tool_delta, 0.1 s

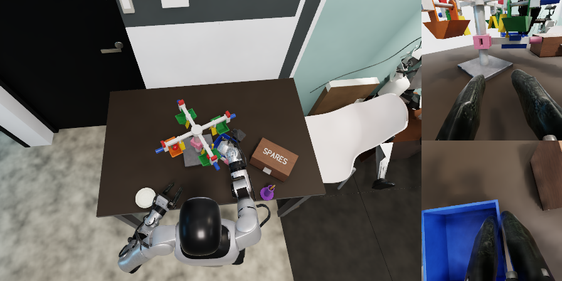R 118 1095 528, 30 84 46, 81 2 -58, 3. L -144 1096 328, 53 1 85, 85 0 -53, 30. Camera 1198, 1 89 45, 100 -1 0

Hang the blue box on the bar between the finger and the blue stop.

R499501502500500500497 L500500500500500500499
